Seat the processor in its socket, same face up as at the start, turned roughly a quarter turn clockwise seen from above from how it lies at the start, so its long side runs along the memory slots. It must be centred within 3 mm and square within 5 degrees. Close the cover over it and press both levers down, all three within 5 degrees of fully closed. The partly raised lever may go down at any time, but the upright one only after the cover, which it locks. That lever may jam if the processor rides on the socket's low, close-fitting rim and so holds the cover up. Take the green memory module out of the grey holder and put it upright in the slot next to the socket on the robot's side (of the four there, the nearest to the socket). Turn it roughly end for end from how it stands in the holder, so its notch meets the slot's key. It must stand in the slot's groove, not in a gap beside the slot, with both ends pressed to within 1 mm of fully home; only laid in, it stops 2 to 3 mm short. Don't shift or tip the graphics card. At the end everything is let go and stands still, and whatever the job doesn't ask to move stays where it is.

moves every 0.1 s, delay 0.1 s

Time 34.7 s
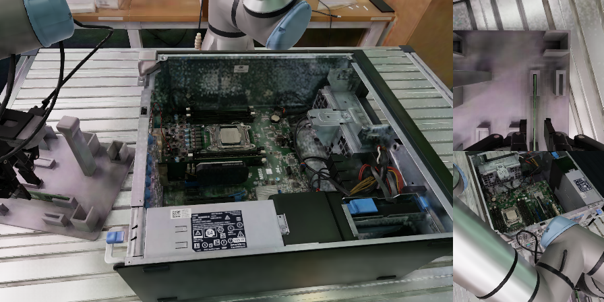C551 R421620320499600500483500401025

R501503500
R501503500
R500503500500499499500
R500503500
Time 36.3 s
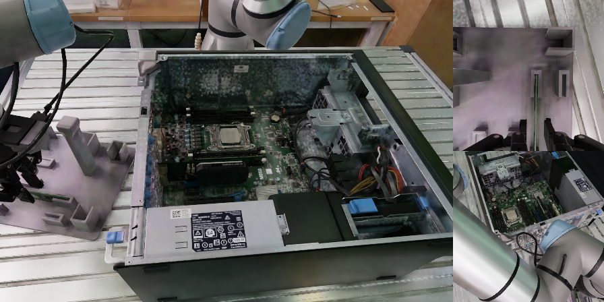C551 R421622320500600500484500401025

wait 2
R500501500500500500476
R500501500500500500476
R500500500500500500477
R500500500500500500494
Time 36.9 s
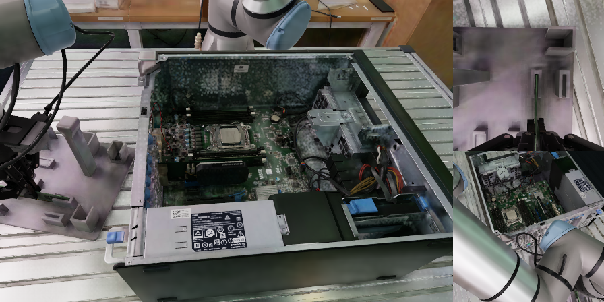C551 R421623320500600500484500401004

hold
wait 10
R500494500
R500488500
R500478499
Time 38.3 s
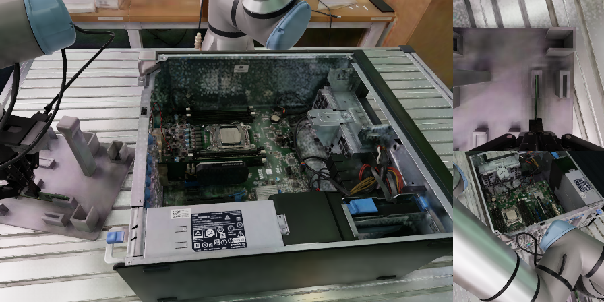C551 R421622320501600501484501401002

R500473499
R505469500500492500498
R510468500500484500498
R517469500501477499498
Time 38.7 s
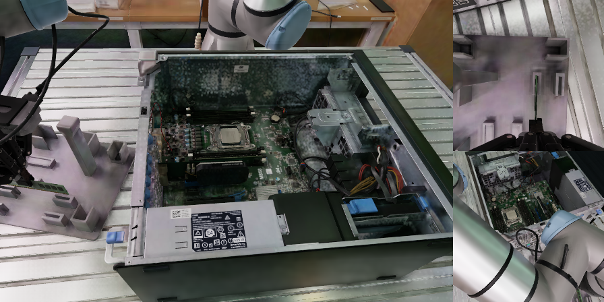C551 R422613321501600501489501401002

R519470501501477499498
R522472502501477499498
R522473503501478499498
R524475503502478499498
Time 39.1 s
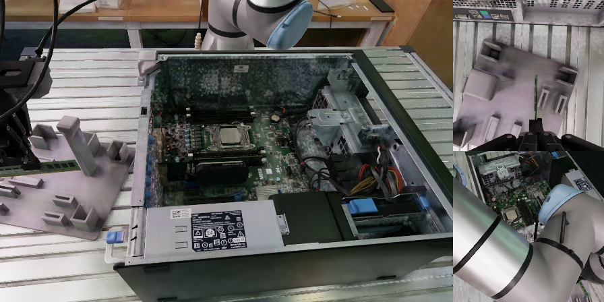C551 R429603321502600502518502402002

R524476504502478498498
R524475504501477499499
R524475505501477498498
R525476506501477499498
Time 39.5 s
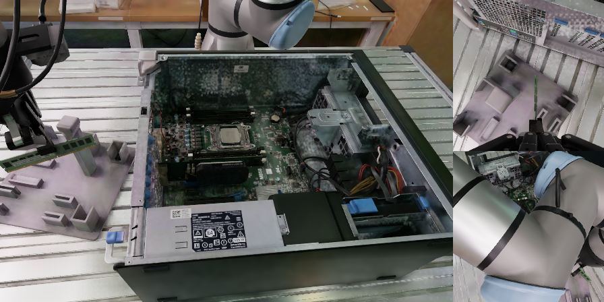C551 R438594323503600505545503411002

R526477506502478498499
R525476506501478499498
R526477507501478499498
R525476508501477499498
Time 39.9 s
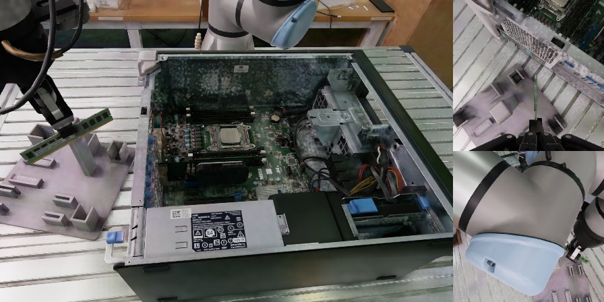C551 R447586326504600508569504427002

R526478509502477498499
R525478509502477498499
R524478509501478499498
R525478510501478499499
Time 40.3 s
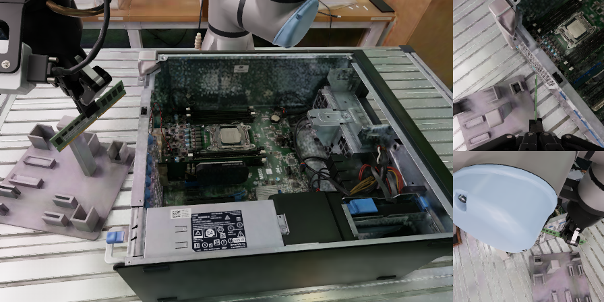C551 R456578329503599511587503450002

R525478511501478499498
R525479512501477498498
R524479512501477499499
R524479513502477499499
